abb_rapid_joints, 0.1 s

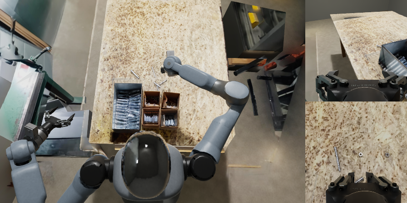R joints -147 -56 105 85 149 -31 58, 611 -129 111, 33 3 -94, 2 -100 -2, 27. L joints 130 -51 -111 -122 -53 34 51, 307 448 272, 77 -32 -56, -39 -92 -1, 103. Camera 21 -11 1248, 32 -2 -95, -3 -100 1
T_ROB_R: MoveAbsJ [-146.8,-56.1,105.0,84.8,149.0,-31.0,57.8], vmax, fine, tool0;
T_ROB_R: g_MoveTo 26.6;
T_ROB_L: MoveAbsJ [130.0,-50.9,-111.2,-122.4,-52.7,34.1,50.9], vmax, fine, tool0;
T_ROB_L: g_MoveTo 103.2;

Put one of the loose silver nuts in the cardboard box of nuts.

T_ROB_R: MoveAbsJ [-150.5,-62.2,104.1,71.8,143.8,-34.6,51.4], vmax, fine, tool0;
T_ROB_R: g_MoveTo 26.3;
